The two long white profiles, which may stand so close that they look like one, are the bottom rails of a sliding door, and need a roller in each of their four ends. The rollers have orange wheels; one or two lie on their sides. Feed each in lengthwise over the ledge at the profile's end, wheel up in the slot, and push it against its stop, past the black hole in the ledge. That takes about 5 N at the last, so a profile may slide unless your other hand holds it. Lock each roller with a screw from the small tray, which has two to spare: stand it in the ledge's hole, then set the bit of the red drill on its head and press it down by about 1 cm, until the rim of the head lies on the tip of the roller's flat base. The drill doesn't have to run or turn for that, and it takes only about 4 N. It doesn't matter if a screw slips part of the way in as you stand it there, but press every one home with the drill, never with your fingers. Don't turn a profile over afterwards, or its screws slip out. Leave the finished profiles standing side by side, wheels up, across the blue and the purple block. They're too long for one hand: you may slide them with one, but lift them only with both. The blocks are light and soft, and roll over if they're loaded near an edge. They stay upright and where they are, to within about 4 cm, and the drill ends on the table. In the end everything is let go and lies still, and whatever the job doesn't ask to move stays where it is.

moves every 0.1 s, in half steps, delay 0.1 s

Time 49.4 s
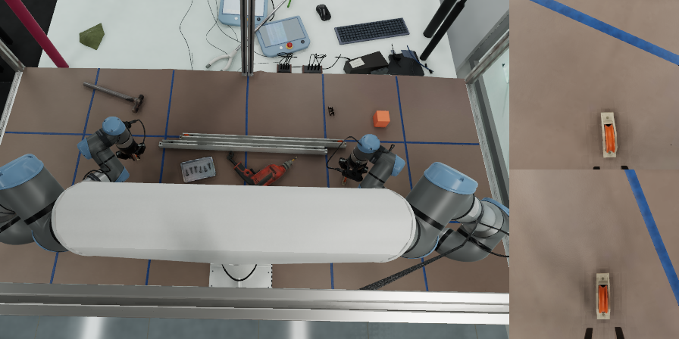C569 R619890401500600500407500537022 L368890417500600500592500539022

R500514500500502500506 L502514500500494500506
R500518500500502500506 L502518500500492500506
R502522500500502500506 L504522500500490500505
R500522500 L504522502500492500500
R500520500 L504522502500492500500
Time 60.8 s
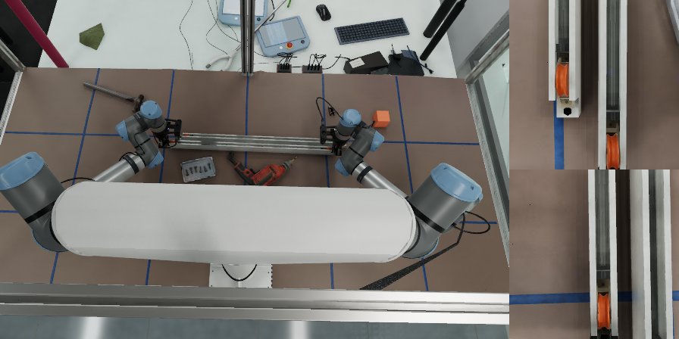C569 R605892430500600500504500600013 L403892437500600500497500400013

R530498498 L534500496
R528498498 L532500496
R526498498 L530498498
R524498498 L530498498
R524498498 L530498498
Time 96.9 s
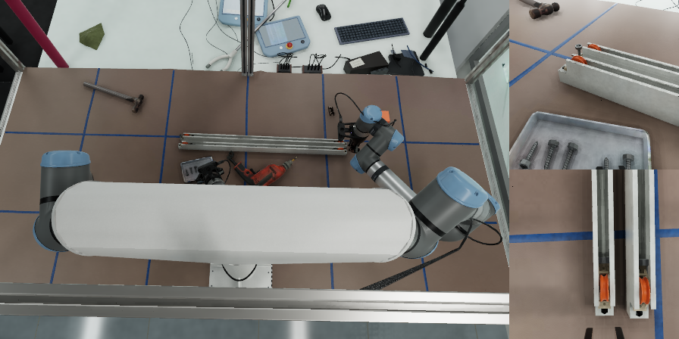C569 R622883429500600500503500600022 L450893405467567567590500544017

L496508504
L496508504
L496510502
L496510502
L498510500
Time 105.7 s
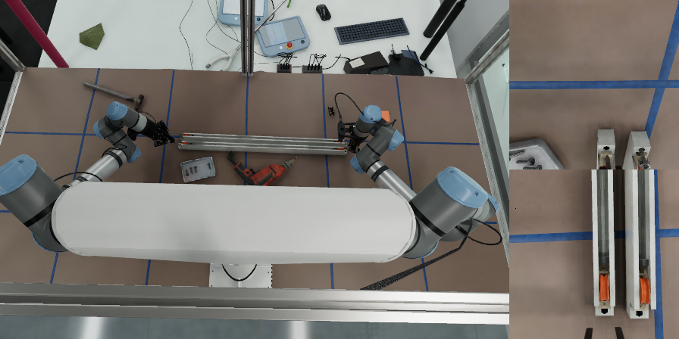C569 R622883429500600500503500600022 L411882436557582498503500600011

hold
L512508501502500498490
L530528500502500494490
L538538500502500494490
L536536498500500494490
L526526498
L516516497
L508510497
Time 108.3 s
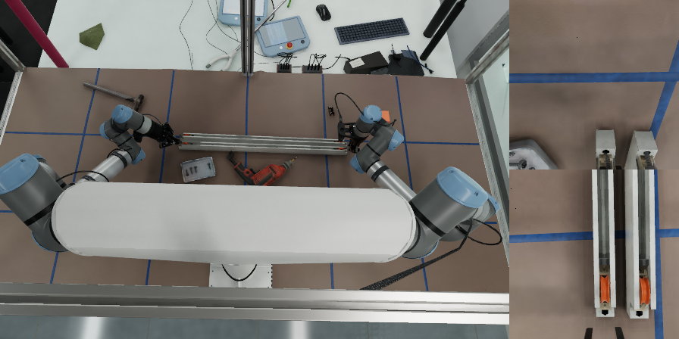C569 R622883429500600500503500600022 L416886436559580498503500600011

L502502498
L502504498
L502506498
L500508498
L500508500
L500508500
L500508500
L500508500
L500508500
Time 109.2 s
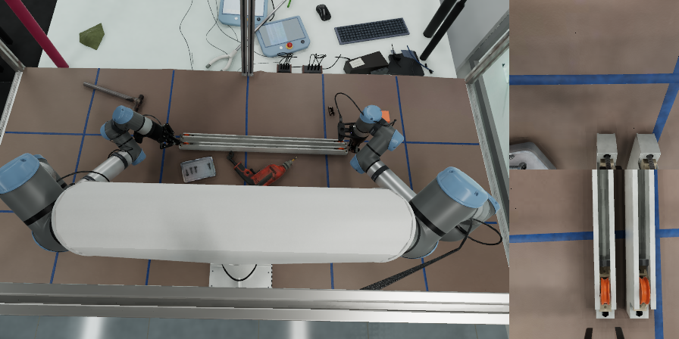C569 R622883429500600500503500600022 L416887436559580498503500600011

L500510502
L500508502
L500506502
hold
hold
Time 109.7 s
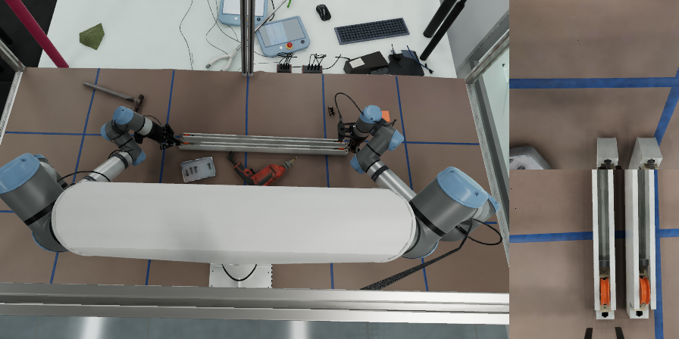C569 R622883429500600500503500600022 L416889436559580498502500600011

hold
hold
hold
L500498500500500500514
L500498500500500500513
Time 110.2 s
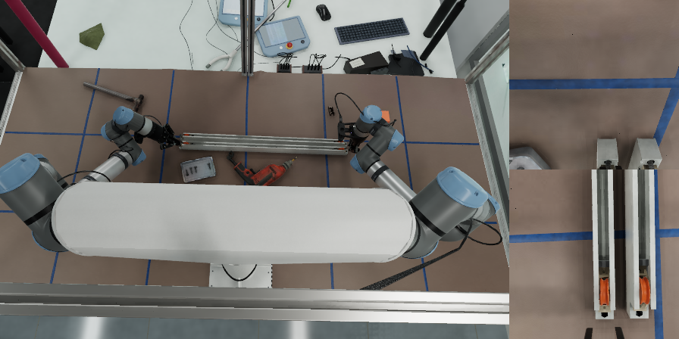C569 R622883429500600500503500600022 L416889436559580498502500600011

L500498500500500500513
L500498500500500500513
hold
hold
hold
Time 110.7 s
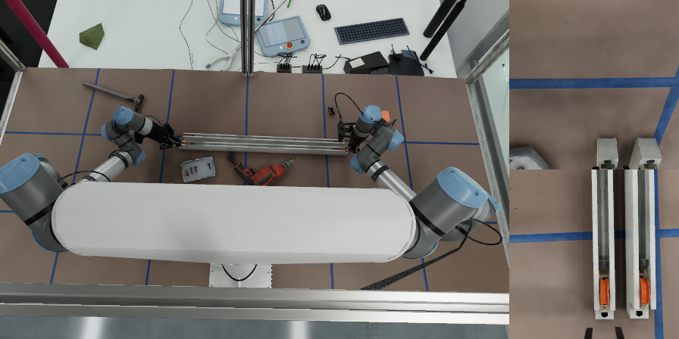C569 R622883429500600500503500600022 L417889436559580498503500600024

hold
L490486501
L474460500
L464446500
L468452500
L476464500
L486480501
L492490501
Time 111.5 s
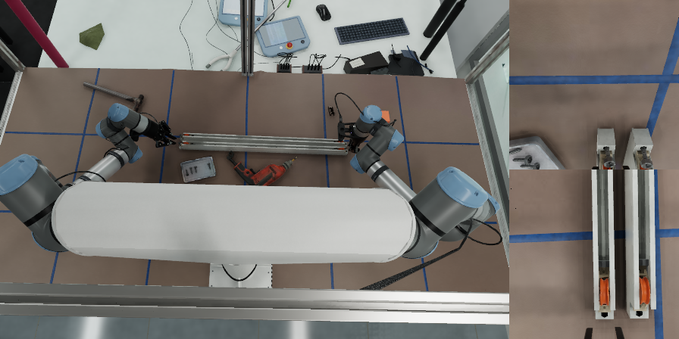C569 R622883429500600500503500600022 L413883436559580498502500600024

L496496500
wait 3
L504500498504504502500
L515500489510512507500
L530498474521526513500
L545496457529538520500
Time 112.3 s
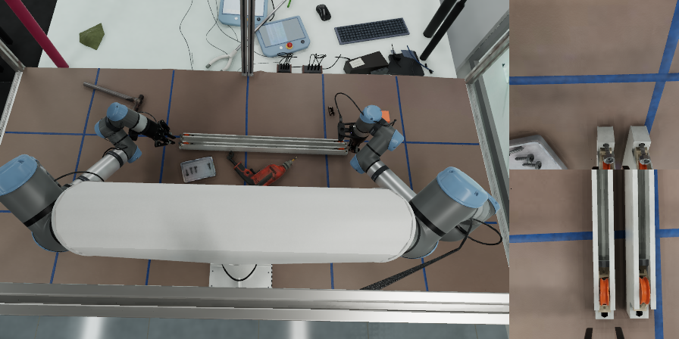C569 R622883429500600500503500600022 L413881435559581499504499600024

L550492441534548524500
L546490435532550526500
L534490442525542522500
L521492457517530517500
L512496471511518511500
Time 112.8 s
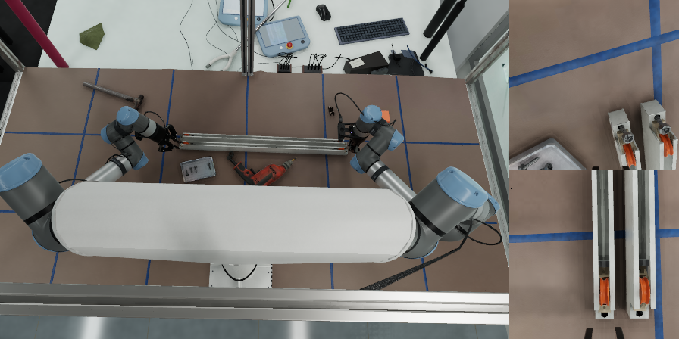C569 R622883429500600500503500600022 L419880428549587500527485595024

L507498484506510506500
L505500490502506504500
L504502494
L504502496
L502502498
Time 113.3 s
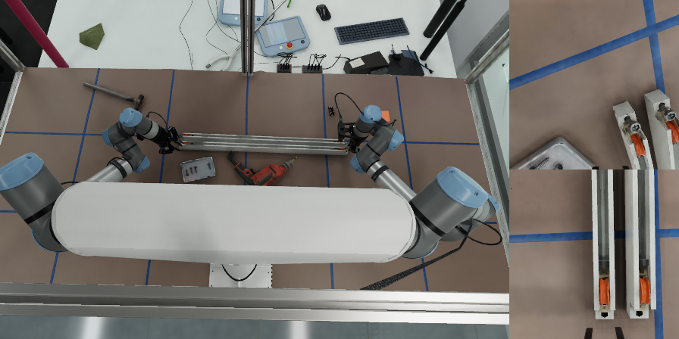C569 R622883429500600500503500600022 L420879426546589500533483593024

hold
hold
L504502498
L504502498
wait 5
L504502500
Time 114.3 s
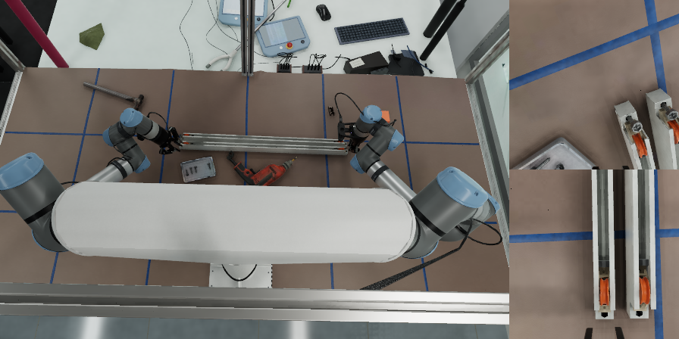C569 R622883429500600500503500600022 L420880425545589500534483593024

L508506497504506502500
L518512495508512505500
L529520488513522511500
L543526481517532517500
L550532475519542521500
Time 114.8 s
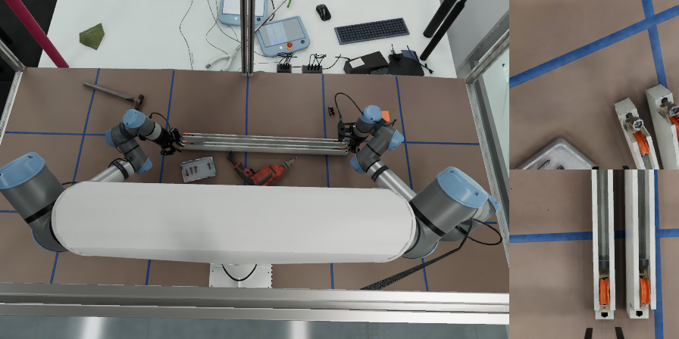C569 R622883429500600500503500600022 L423882424543590500539481590024

L556536466522552527500
L559538456522560531500
L559538446522566533500
L554536438520572535500
L550534433518576537500
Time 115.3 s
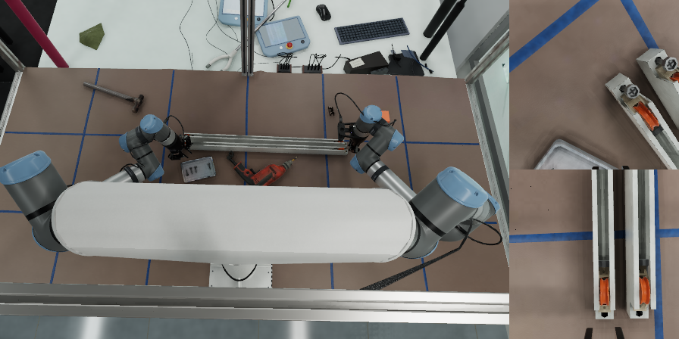C569 R622883429500600500503500600022 L431887419531595500563479575024

L541528427516578537500
L535522426514578537500
L527516428510574535500
L520512431508570532500
L514506439506562528500
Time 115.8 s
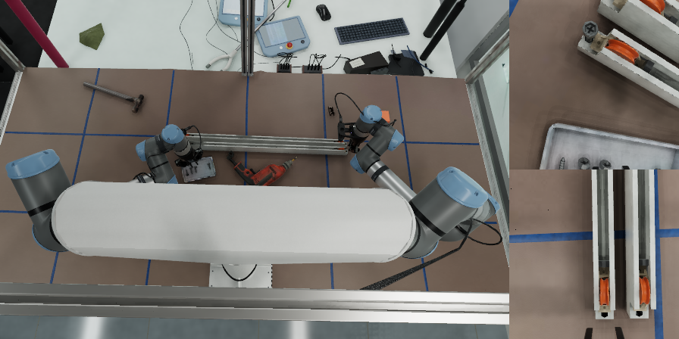C569 R622883429500600500503500600022 L437891408512599500590489543024

L509504449503550522500
L504500464501538516500
L502500476501524512500
L501498486500514506500
L500498494500508504500
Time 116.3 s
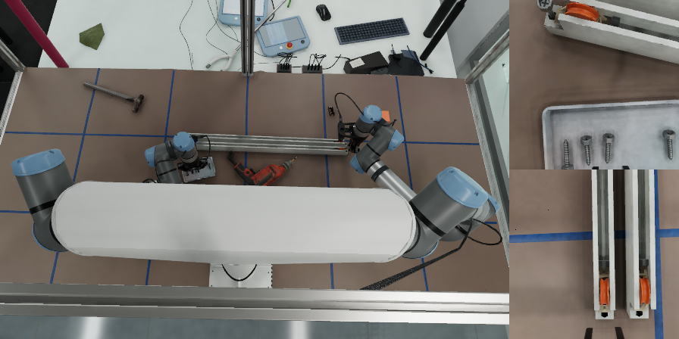C569 R622883429500600500503500600022 L439892401501600500598500518024

hold
hold
hold
hold
hold
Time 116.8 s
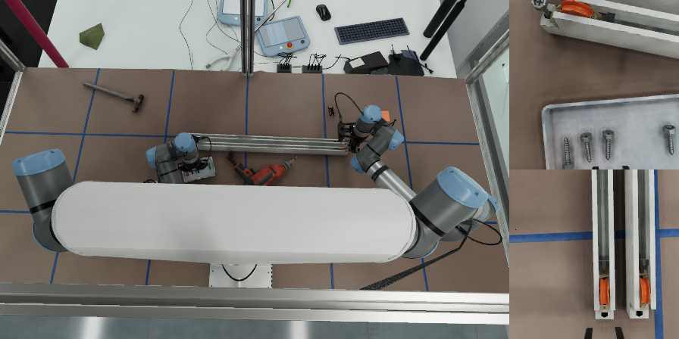C569 R622883429500600500503500600022 L439892401500600500599500517024

L500504504500496500487
L501508508500492500487
L499510512500488500487
L499514514500488500490
L499512516500488500500
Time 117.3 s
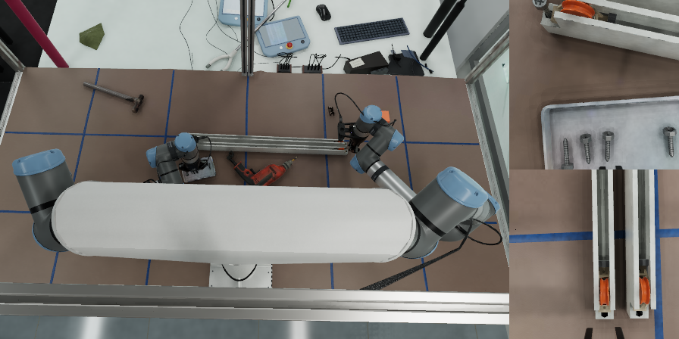C569 R622883429500600500503500600022 L439892401500600500598500519011

L499512514500488500500
L499512514500490500500
L499508510500492500500
L499508508500494500500
L498508506
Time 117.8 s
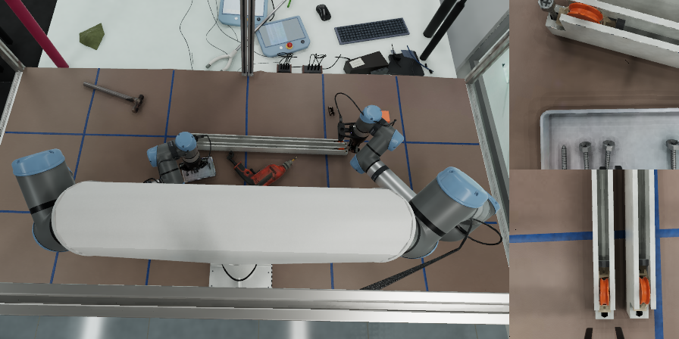C569 R622883429500600500503500600022 L439894403499600500597501524011

L498510506
L498510506
L498510504
L498510504
L498508504
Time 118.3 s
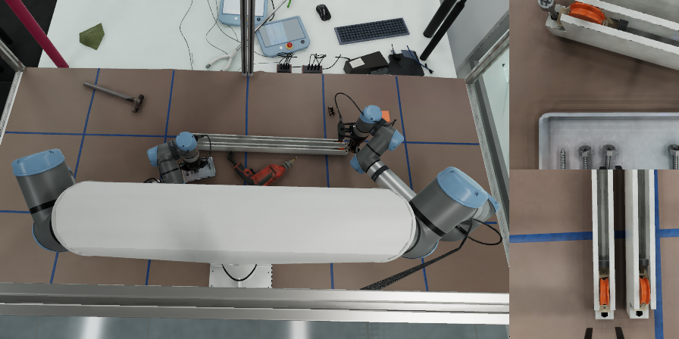C569 R622883429500600500503500600022 L439895403499600500597501525011

L498508502
L498508502
L500508502
L500508502
L500510500
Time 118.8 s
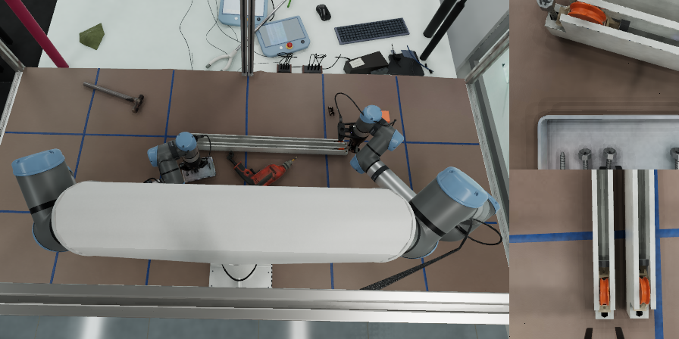C569 R622883429500600500503500600022 L439896404499600500597501525011

L500510500
L500510500
L500508500
L500506500
L500504500
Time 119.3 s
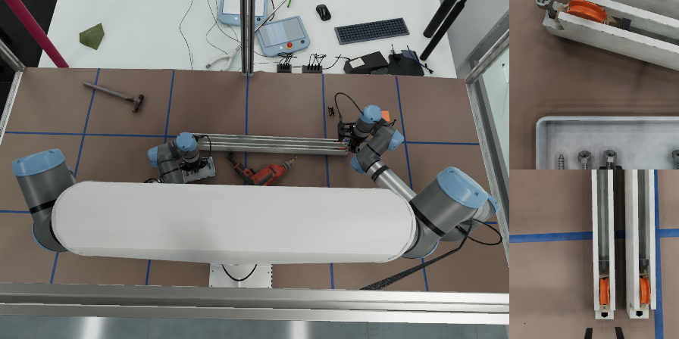C569 R622883429500600500503500600022 L439897404499600500597501525011

hold
hold
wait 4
L500500500500500500489
L500500500500500500489
L500500500500500500489
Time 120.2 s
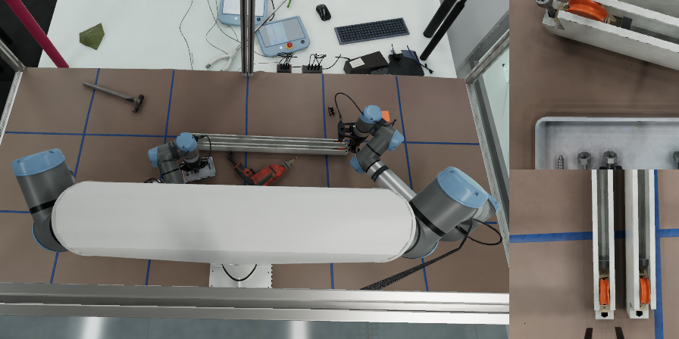C569 R622883429500600500503500600022 L439898404500600500597501525011

hold
hold
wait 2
L500468500
L500412500
L498380500
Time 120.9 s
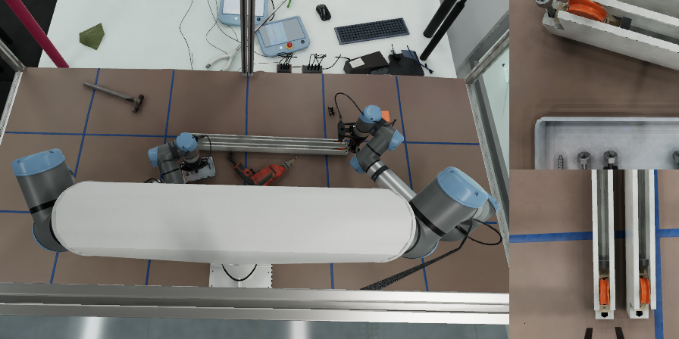C569 R622883429500600500503500600022 L439897404499600500597501525004

L496392502
L496422500
L496454500
L498476500
L498488500
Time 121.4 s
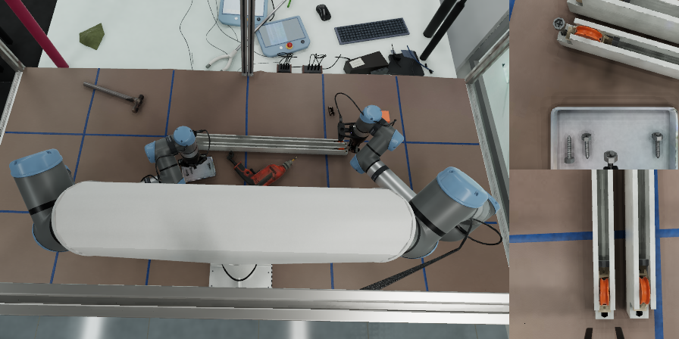C569 R622883429500600500503500600022 L439884404499600500597501525004

L498494502
L498496502
hold
hold
hold
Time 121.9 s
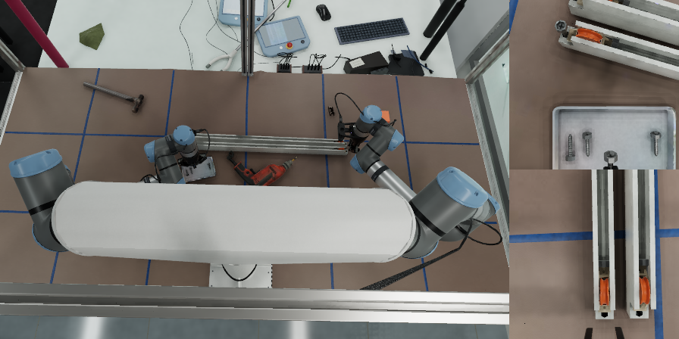C569 R622883429500600500503500600022 L439883404500600500597501525004

hold
L506504504502504498497
L531508512508516493497
L566514524517534489497
L611520537529556482497
L659520544540574475497
L699516547552590471497
L733506545564600468497
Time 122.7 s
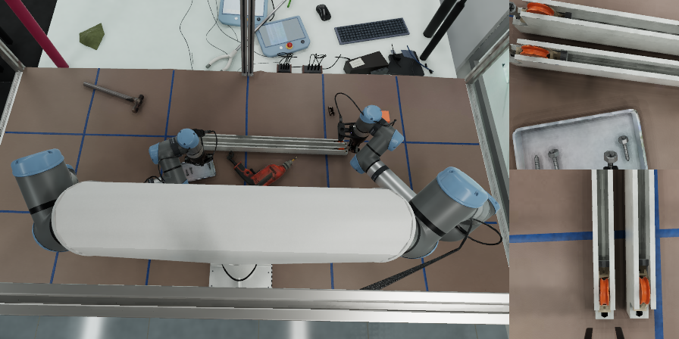C569 R622883429500600500503500600022 L453885409509599512600491500004

L755490538574604465497
L702486523560580472497
L707472513564576472497
L704458501566570474497
L710444492572568471497
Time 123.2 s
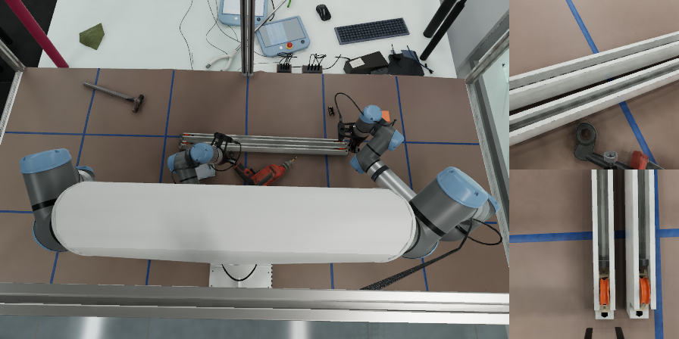C569 R622883429500600500503500600022 L482884414533589532587484454004

L703434485572562471497
L681430478568554474497
L649434476559542476497
L607448477545528483497
L569464484529518488497
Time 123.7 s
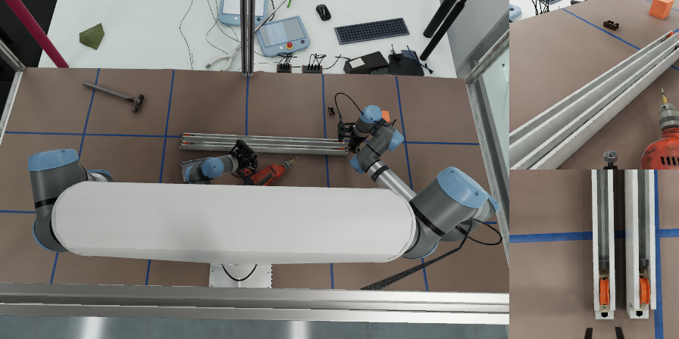C569 R622883429500600500503500600022 L511875413556569546567495426004

L541480487518510493497
L522490493508504495497
L514496493
L508498495
L506500496
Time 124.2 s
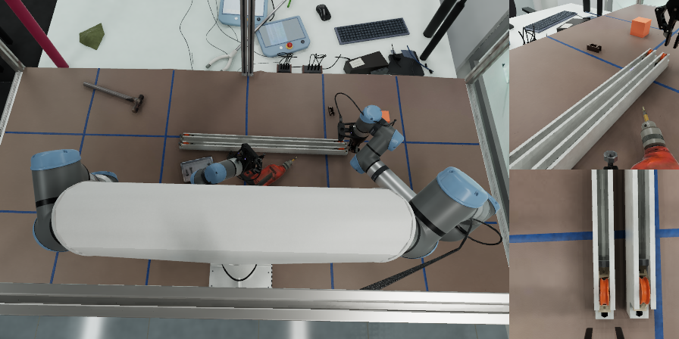C569 R622883429500600500503500600022 L517871411561562549563500422004

L504500496
L504500496
L504500498
L504500498
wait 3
R456498505496490506500
R338486508491468523500
R181460501483438545500
R203462499485444543500
R263466495486456535500
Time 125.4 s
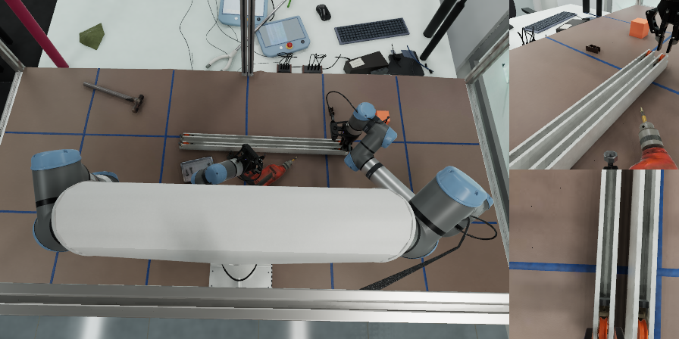C569 R606881430492600497492502600022 L517871411562562549563500422004

R185436470483440547500
R256446472486452537500
R155406440483430553500
R230420447487444543500
R297438455490458533500
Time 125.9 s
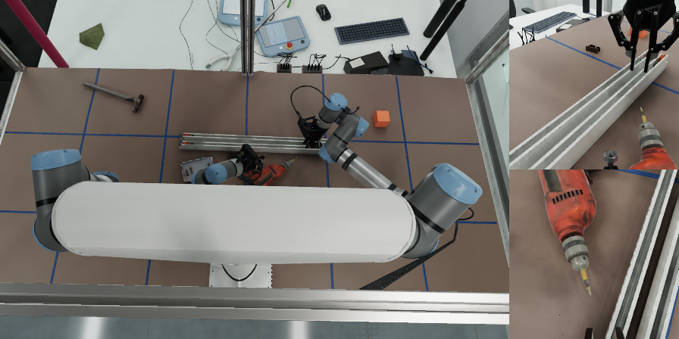C569 R562873427473595484463505593022 L518871411562562549563500422004

R273416436488452537500
R293418435490456535500
R332430445492464529500
R385450459493476518500
R434472476497486510500
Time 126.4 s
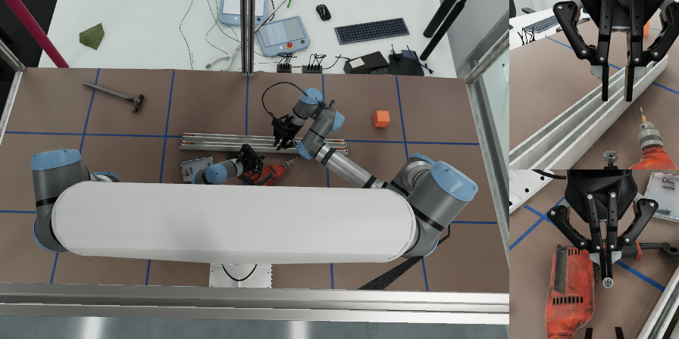C569 R530861419461588471442501581022 L518871411562562549563500422004

R467486488498492506500
R484494493
R492498497
R496500498
hold
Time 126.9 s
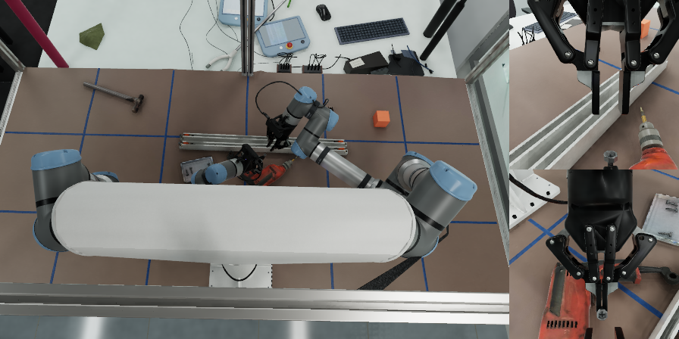C569 R524859417460586468438500578022 L518871411562562549563500422004

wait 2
R494508496
R492514493
R491518491
R491522491
R491522491
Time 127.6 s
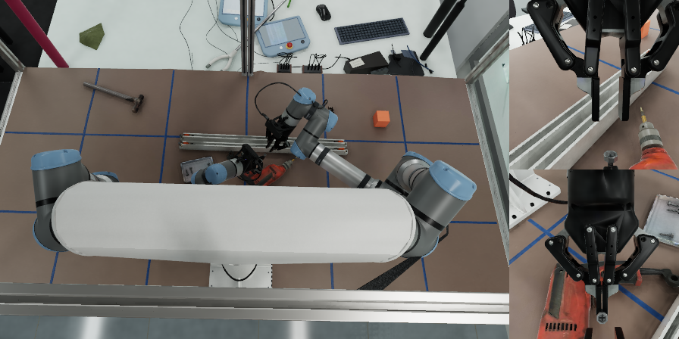C569 R523860416459586468437499578022 L518871411562562549563500422004

R492522493
R493522492
R494520494
R494518494
R494518494
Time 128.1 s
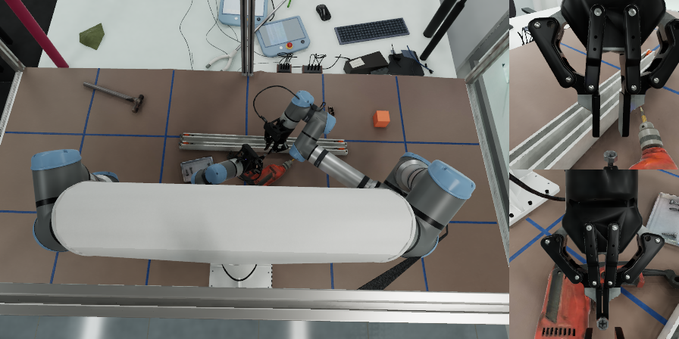C569 R522863415459586468437499578022 L517871411562562549563500422004

R496516494
R496514496
R496512496
R496510498
R498510498
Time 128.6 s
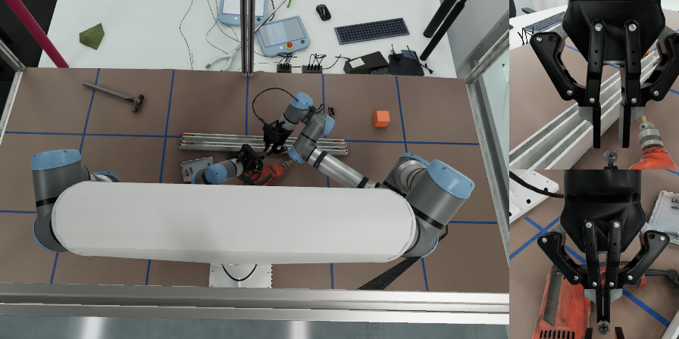C569 R521865414459586468437499578022 L517871411562562549563500422004

R498508498
R498508498
R498508498
R498508498
R496508498
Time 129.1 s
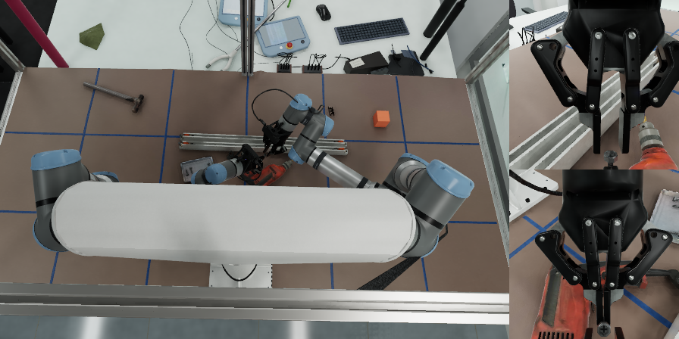C569 R521867414459586468437499578022 L517871411562562549563500422004

R496508498
R496508496
R498506496
R498506496
R498508498
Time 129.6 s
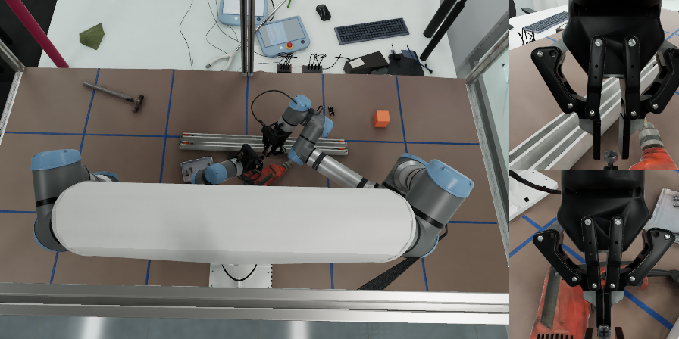C569 R520867413459586468437499578022 L517871411562562549563500422004

R498506498
R500506500
hold
hold
hold
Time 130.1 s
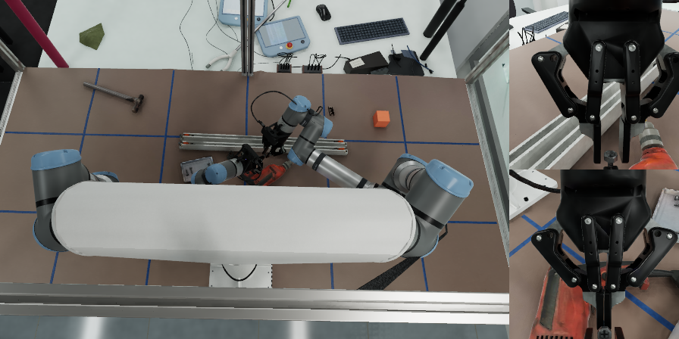C569 R520868413459586468437499578022 L517871411562562549563500422004

hold
R500500500500502498478
R500500500500502498478
R500500500500500500478
hold
R500498500500500500486
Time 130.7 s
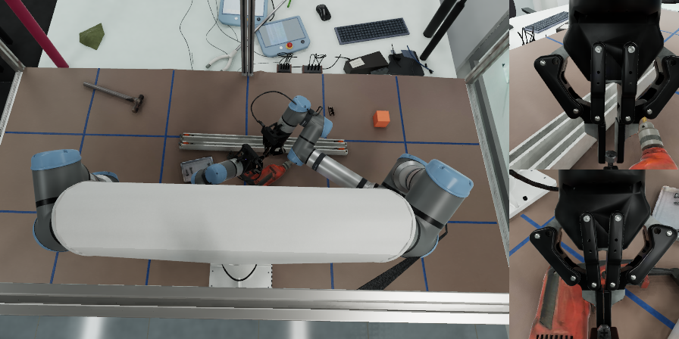C569 R520869413460586468438500578012 L517871411562562549563500422004

R500498500500500500488
R500498500500500500488
R500498500500500500488
R500498500
R500498500
R500498500
R500498500
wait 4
L500500500500500502517
L500500500500500502517
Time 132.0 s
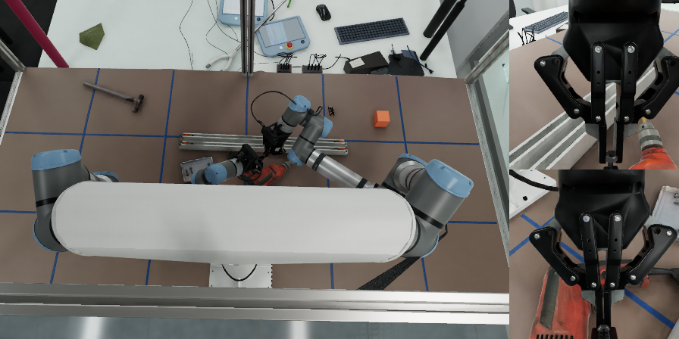C569 R520868413460586468438500578012 L518871411562562549563500422004

L500500500500500502517
L500502500500500500517
hold
hold
hold
